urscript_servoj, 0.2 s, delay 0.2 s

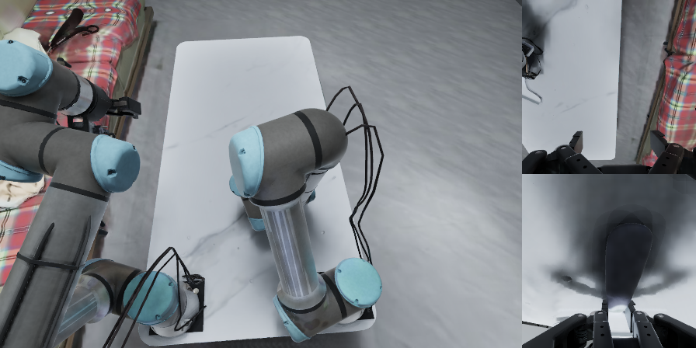R joints 110 -56 136 -204 -129 43, 484 -110 17, 62 -44 -65, 57 82 0, 26. L joints 72 -127 111 -104 -81 -16, 378 307 433, 51 0 -86, 0 100 0, 88. Camera -138 -11 961, 52 -3 -85, -7 -100 -1
servoj([1.9213, -0.9849, 2.3777, -3.5571, -2.2520, 0.7461]) # right
rq_move(180) # right
servoj([1.2526, -2.2108, 1.9338, -1.8089, -1.4144, -0.2833]) # left
rq_move(0) # left

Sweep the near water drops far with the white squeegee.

servoj([1.9213, -0.9861, 2.3779, -3.5577, -2.2521, 0.7461]) # right
rq_move(254) # right
